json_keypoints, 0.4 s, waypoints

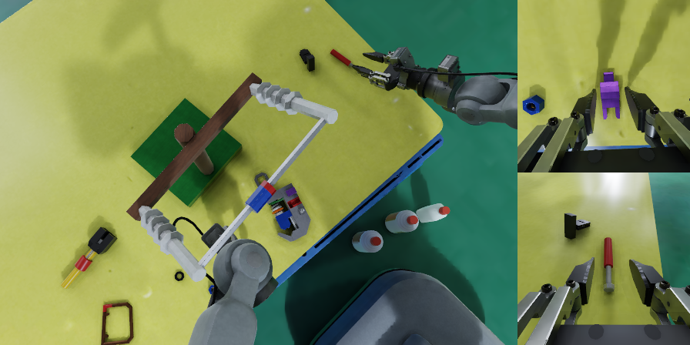R 635 -415 44, 86 14 -50, 16 -99 0, 44. L 472 138 15, 3 2 -100, 0 -100 -2, 34. Camera 463 91 957, 14 -13 -98, -67 -74 0
{"right": {"points": [532.6, -431.6, 103.9, 630.2, -383.5, 44.2, 640.4, -446.3, 44.1]}, "left": {"points": [468.5, 135.8, 134.9, 471.8, 111.1, 14.5, 471.8, 164.6, 15.5]}}

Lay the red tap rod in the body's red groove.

{"right": {"points": [544.2, -427.9, 95.3, 642.6, -386.0, 35.5, 650.9, -434.8, 35.5]}, "left": {"points": [468.5, 135.5, 134.9, 471.8, 110.5, 14.5, 471.7, 164.7, 15.4]}}
